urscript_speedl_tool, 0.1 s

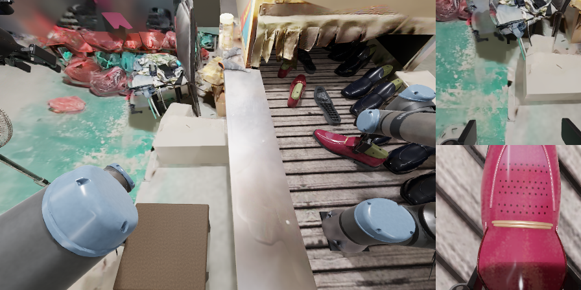R 648 689 455, 0 100 0, 62 0 79, 81. L -527 322 494, -2 88 48, 100 2 0, 88. Camera 1024, 0 83 56, 100 0 0

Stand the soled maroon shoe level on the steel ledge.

speedl(in_tool([0.000, 0.000, 0.000, 0.00, 0.00, 0.00]), a=5) # right
rq_move(64) # right
speedl(in_tool([0.000, 0.000, 0.000, 0.00, 0.00, 0.00]), a=5) # left
rq_move(0) # left
